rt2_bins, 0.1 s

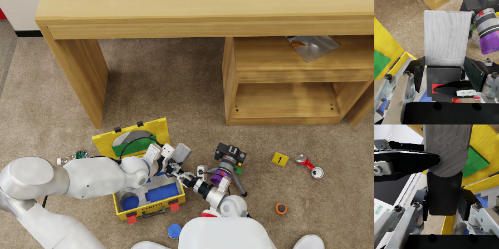R 463 133 313, 57 81 -10, 41 -39 -83, 34. L 483 111 352, 43 -41 -80, -66 -75 3, 56. Camera -8 50 1581, 47 1 -88, 0 -100 -1

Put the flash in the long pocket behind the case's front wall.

0 128 128 128 128 128 128 218 128 128 128 128 128 128 167
